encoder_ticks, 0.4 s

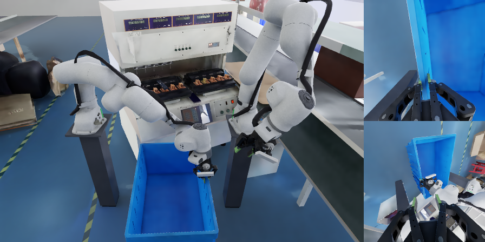R joints 63 -17 112 -132 -12 126 5, -451 -352 158, 25 41 -88, -4 91 42, 58. L joints 50 -86 -154 -55 -46 143 85, -312 -229 -171, -11 -14 -98, -6 99 -14, 18. Camera -1183 -102 800, 83 1 -55, 1 -100 0
2770,1855,3320,541,1909,3480,2105,58,2622,1073,296,1421,1528,3677,3016,18

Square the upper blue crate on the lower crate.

2770,1855,3320,541,1909,3480,2105,57,2627,1056,297,1443,1535,3666,3006,48
